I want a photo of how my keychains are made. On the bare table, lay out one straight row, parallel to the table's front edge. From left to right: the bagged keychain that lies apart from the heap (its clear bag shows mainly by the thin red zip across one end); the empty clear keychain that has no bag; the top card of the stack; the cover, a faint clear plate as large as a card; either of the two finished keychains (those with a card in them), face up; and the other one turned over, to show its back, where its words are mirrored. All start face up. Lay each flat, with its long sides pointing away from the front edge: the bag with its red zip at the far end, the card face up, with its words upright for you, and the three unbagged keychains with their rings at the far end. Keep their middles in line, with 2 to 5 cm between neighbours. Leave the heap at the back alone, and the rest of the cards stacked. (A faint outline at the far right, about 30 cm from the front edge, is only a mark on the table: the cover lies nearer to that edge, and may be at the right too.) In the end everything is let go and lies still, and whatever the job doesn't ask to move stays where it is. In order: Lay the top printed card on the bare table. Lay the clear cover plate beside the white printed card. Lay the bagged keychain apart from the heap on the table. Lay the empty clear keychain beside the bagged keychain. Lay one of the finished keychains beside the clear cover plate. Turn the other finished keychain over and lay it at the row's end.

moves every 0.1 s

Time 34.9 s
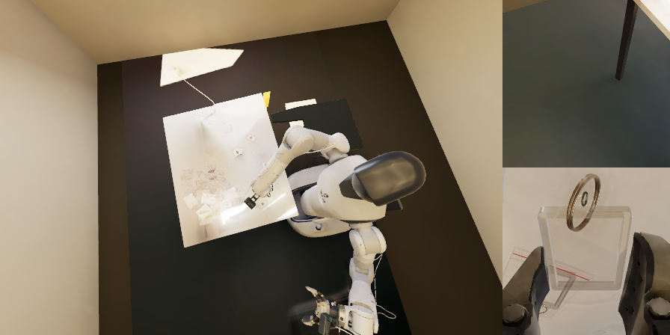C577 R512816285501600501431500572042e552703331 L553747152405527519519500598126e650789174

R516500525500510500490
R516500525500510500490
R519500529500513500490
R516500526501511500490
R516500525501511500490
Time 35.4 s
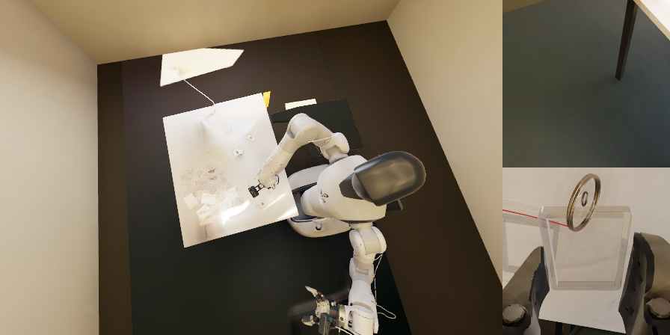C577 R521816298501600501447500585042e556698342 L553747152405527519519500598126e650789174

R518500528500513501490
R516500525500511500490
R516500524500512500490
R515500525501515500490
R511500518501510500490
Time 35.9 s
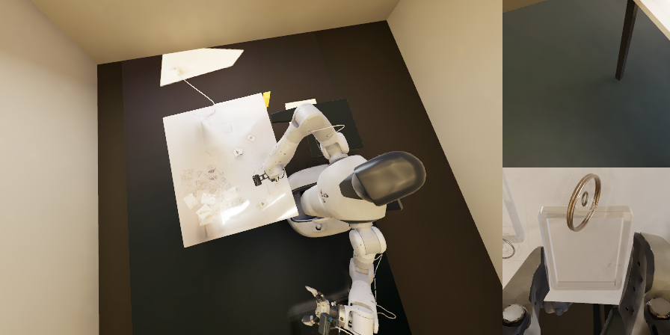C577 R529816310501600501467500595042e561695353 L553747152405527519519500598126e650789174

R505508510500506500490
R504515507500505500490
R505517507501505500490
R504513505501503500490
R502511503
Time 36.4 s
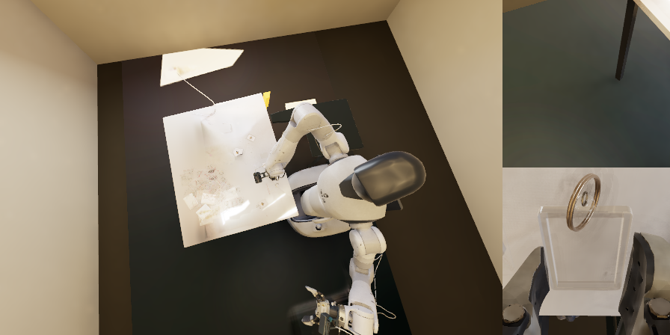C577 R530821312500600501474500597042e559697354 L553747152405527519519500598126e650789174

R501510502
R500510502
R500509502
R499507502
R499507501
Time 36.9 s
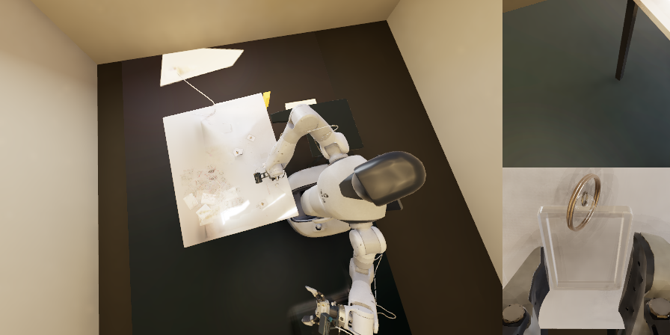C577 R531825313501600501474500597042e557700354 L553747152405527519519500598126e650789174

R498507501
R499505501500501500514
R499502501500500500511
R499501501500500500508
R498501502
